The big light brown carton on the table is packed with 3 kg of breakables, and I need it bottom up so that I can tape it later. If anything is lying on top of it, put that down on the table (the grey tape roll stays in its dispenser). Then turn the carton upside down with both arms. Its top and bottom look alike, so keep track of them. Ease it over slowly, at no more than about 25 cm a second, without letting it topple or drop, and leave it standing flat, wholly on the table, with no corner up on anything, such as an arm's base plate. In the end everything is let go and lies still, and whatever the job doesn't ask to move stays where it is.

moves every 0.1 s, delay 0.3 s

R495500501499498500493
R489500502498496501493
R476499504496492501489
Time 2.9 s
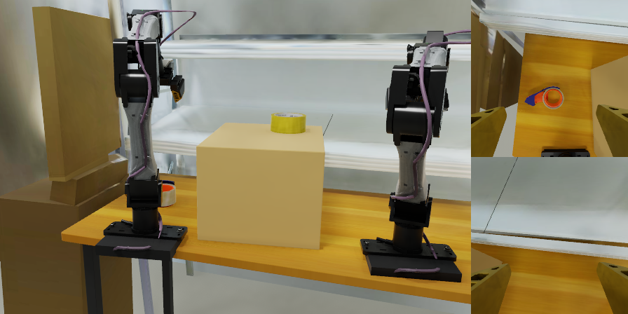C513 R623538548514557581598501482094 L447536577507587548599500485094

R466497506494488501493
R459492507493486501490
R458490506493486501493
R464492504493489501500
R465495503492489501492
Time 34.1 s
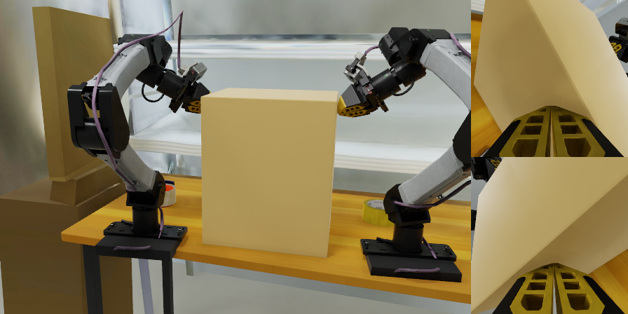C513 R561534504422557526559553560000 L488533523586549513547433442000

R513512504503512503500 L492514511507491498500
R511518505506511505500 L496520514511494497500
R507522509512508507500 L500524519517497495500
R504522514517506508500 L503522521523500494500
R501521517521503508500 L505520524526502492500
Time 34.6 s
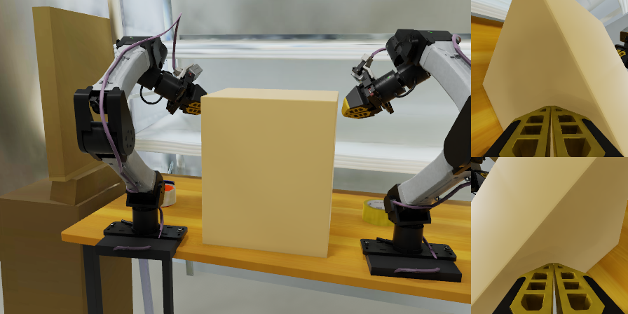C513 R565536507427556538567553552000 L486536526585548523552434446000

R500519520524501508500 L505517526528503492500
R501517522527500507500 L506515527528504492500
R502517524528499506500 L506514526530505493500
R501514522528497504500 L506512524529505494500
R500510519525495502500 L504508521527505495500
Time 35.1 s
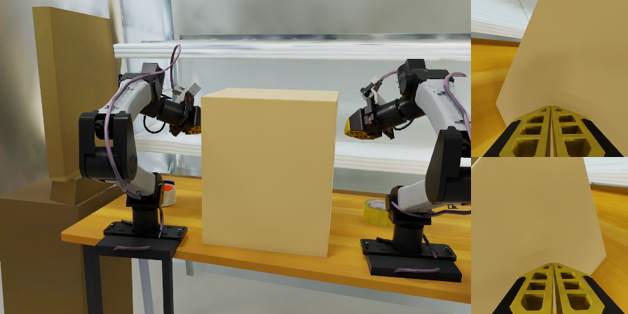C513 R569549514429541558570549552000 L487550535588534533547445431000

R500505515523494501500 L503503518525504496500
R499499509517495501500 L502498512519503497500
R499500506515495500500 L502499509517503498500
R498502504513495500500 L501501508514502498500
R499506504511496500500 L501506508512502498500
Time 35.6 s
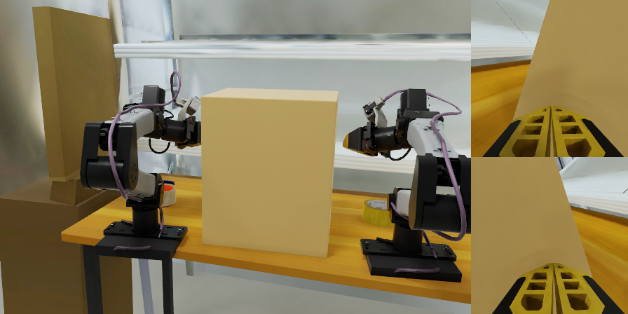C513 R571557522428525565569538562000 L489556542591521535541459418000

R500508504509497500500 L500507507510501499500
R500506503509497500500 L500506507509501499500
R499504501507498500500 L500503505507500499500
R499505501507498500500 L500505505506500499500
R500505501506498500500 L499506505506501499500
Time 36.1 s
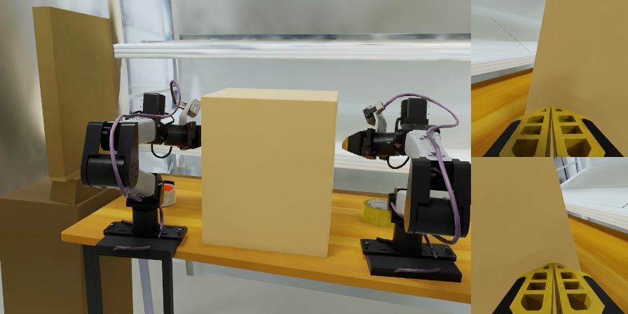C513 R571558526426516566567529568000 L490558545593513535537471412000

R500507502505498500500 L499506504505501500500
R499506500503498500500 L499505503503500500500
R499505499 L499503501503500500500
R499505498 L499503500
R499506498 L499505500
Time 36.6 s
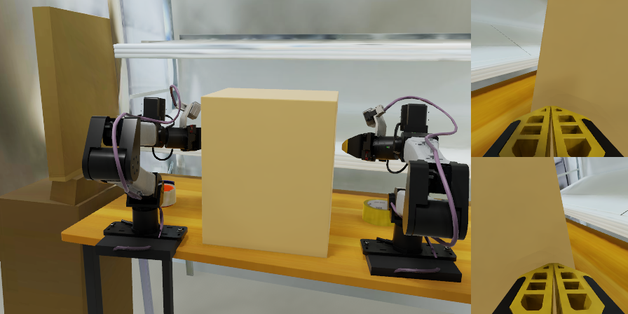C513 R571559527426512566567523570000 L490559547593511534536475410000

R499506498 L499506500
R499507497 L499506500
R499507497 L499507500
R499507497 L499507500
R499507497 L499507500
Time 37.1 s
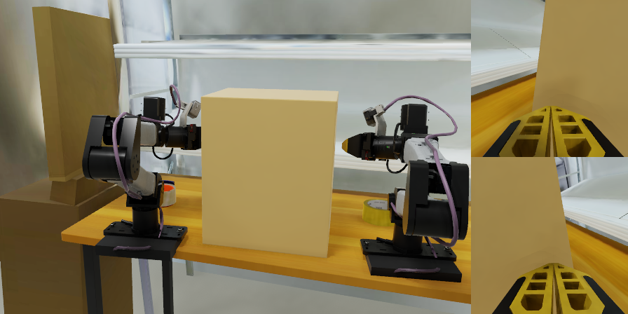C513 R571558527426511566567522571000 L490558547594510534535478409000

R499507498 L499507500
R499507498 L499507500
R499507498 L499505500
R499507498 L499502500
R500507498
R500507498
R499506498
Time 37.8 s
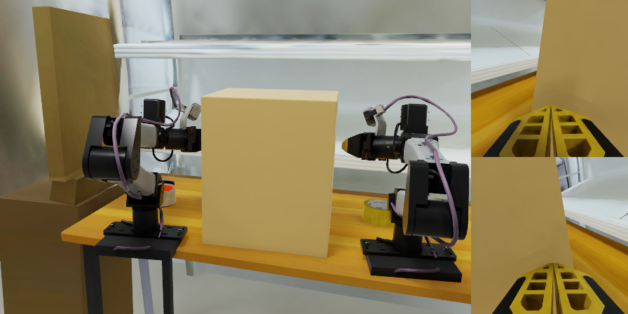C513 R571558527426511566567522571000 L490559547594510534535476409000

R499505498
R499506498
R500506498
R500505498
R499505498
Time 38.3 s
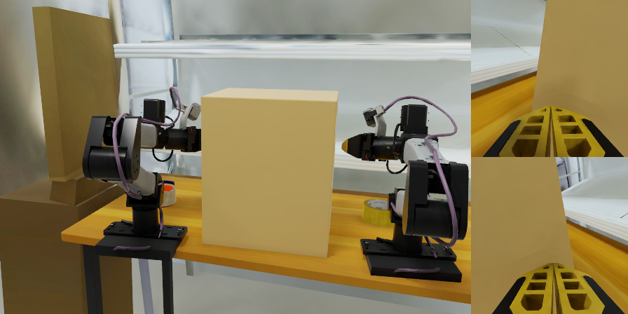C513 R571559527426511566567522571000 L490559547593510534536477409000

R499505498
R500505498
R500505498
R500505498
R493505496494494502500 L505500496501503500500
R487506494489489504500 L510499492502506500500
R484505491489487504500 L513498487502509500500
R483500488494487503500 L513496486503510499500
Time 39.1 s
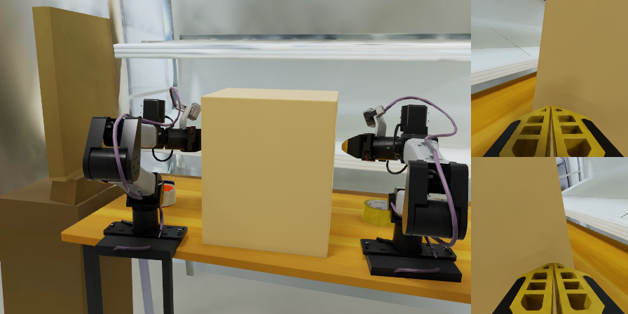C513 R571559527425512566566523571000 L490559547593510534536478409000

R480491480500483503500 L514494474502518497500
R477487474502478505500 L516491460501527496500
R479480473506477505500 L515484455505531495500
R477472469511474505500 L516475447509536493500
R478459468518474504500 L515463447516535493500
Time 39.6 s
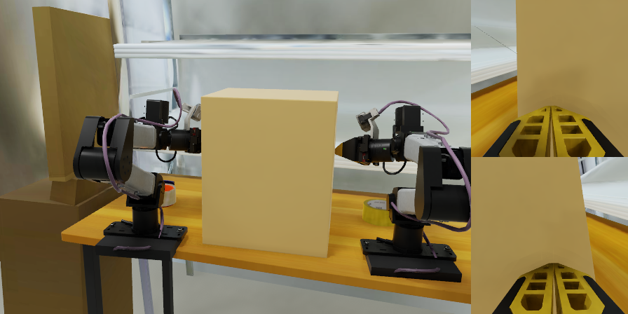C513 R566562525417515554556532576000 L494559543596509526528479406000

R478448467526473502500 L513451447524535492500
R479442468528473502500 L513445448527535492500
R479436470530473501500 L514439450531535492500
R479430471530474501500 L515432452531535491500
R479424472531474501500 L515426453532536491500
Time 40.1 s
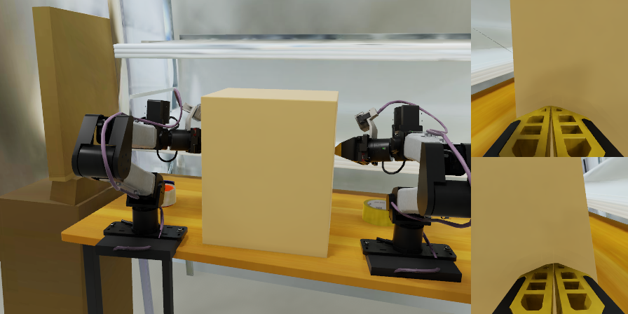C513 R566562525416515553555533577000 L494559543596509525526480406000

R479416471532474501500 L516419452533536491500
R478412470533473502500 L516415451534536491500
R478412468533472502500 L515416449534536492500
R477416467532472502500 L515419447533536492500
R477420464531472502500 L515423444532536492500
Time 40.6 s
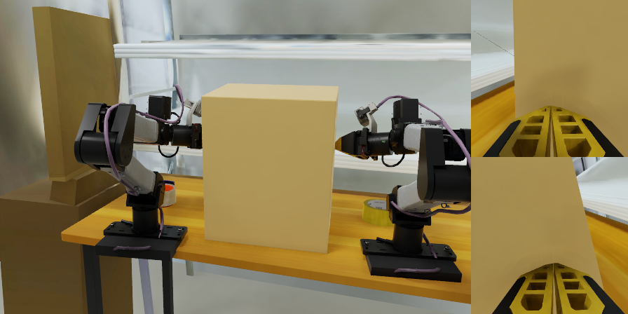C513 R566556529417517553555535576000 L495554546597508524526482405000

R478424461530472502500 L515426441531537493500
R478426459530472502500 L516429440530537493500
R478427458529471502500 L516429439530537493500
R478429458529471502500 L516431437530538493500
R477431456529471502500 L516432436531538493500
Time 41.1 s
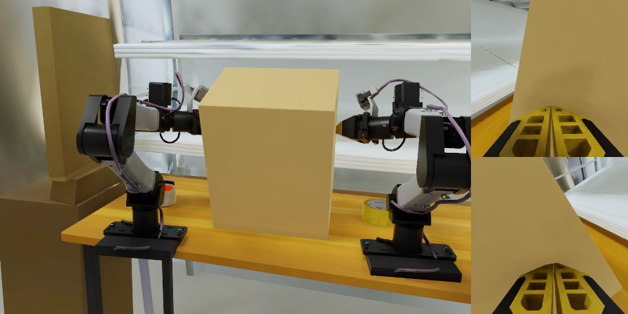C513 R567548530417515554556532577000 L495546549597506525525488404000

R476433454530470501500 L516434435531537494500
R476435453530470501500 L515435434532537494500
R476435454530469501500 L515435435532537493500
R476435454531469501500 L515436436533537493500
R475436454531468501500 L514438437533537493500
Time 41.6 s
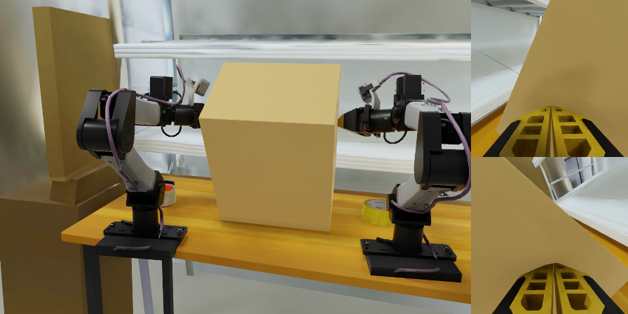C513 R568544531418515556557532575000 L496542550597505523524490403000

R473436453532468500500 L513438437533536493500
R470435450534465500500 L510438433535536493500
R468433448536463500500 L507437430537536493500
R469433447537464500500 L507436429538536493500
R470432445538465499500 L508434428540536493500
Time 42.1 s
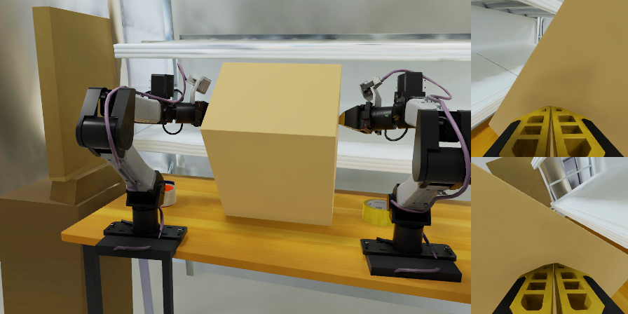C513 R569543532419515557558533574000 L497541550597505522522491403000

R471432447540466498500 L510435428542536494500
R472431448542467497500 L511435429544536494500
R472429449547468496500 L512433430548535493500
R473427449551468495500 L512431431552535492500
R471435446555469494500 L510442428554533493500
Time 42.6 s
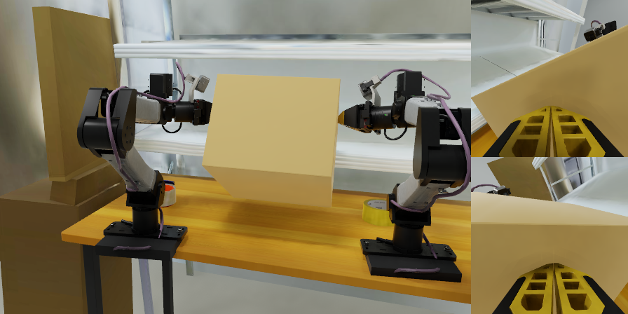C513 R568542532418515556557533575000 L496540550597504523523493403000

R469447441555469493500 L507457425554531494500
R471463442547473494500 L506474428545528496500
R474471447540476494500 L505481435538525497500
R477474458533479495500 L507482447529522498500
R482484471524483497500 L508489462521519499500
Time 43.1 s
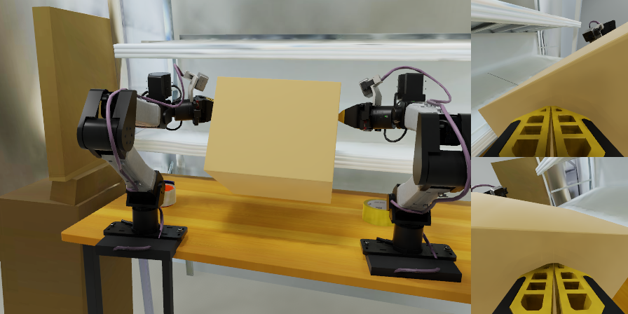C513 R569542532419509559559520578000 L496538549597497523523509403000

R485488478518486497500 L507492470514515500500
R488495483512489498500 L505497476508512500500
R488494483510490498500 L506496475507513500500
R488493484510490498500 L507495476506513501500
R489492486509490499500 L507493478505513501500
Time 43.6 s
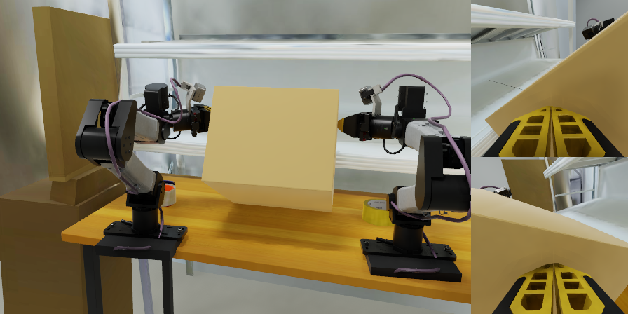C513 R567545528418503558558509581000 L495542545597493522523519405000

R489491487508490499500 L508492479505513501500
R489491486508490498500 L508492479504513501500
R489491486508490498500 L508492479505513501500
R489491486508490499500 L508492479505513501500
R489491486508490499500 L508492479505513501500
